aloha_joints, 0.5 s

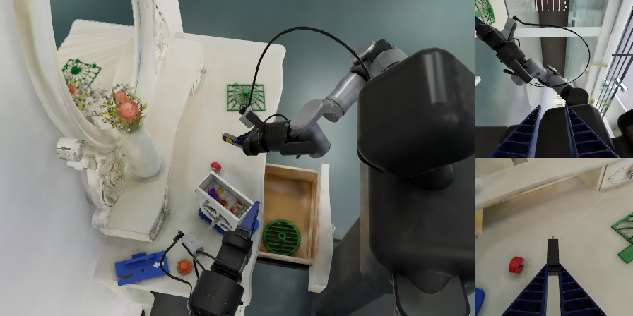R joints -6 -58 42 -127 16 69 4, 378 -314 78, 78 -23 -58, -35 -93 -10, 16. L joints -80 77 -92 -101 16 -64 -57, 287 28 375, -22 -98 0, 0 0 100, 36. Camera 280 334 1124, 7 -49 -87, -99 -14 0
[-1.397, 1.346, -1.602, -1.768, 0.275, -1.118, -0.991, 0.35, -0.113, -1.010, 0.736, -2.220, 0.288, 1.205, 0.071, 0.15]

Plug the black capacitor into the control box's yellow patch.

[-1.397, 1.346, -1.602, -1.768, 0.275, -1.118, -0.991, 0.35, -0.158, -1.158, 0.361, -2.344, -0.308, 1.327, 0.125, 0.00]
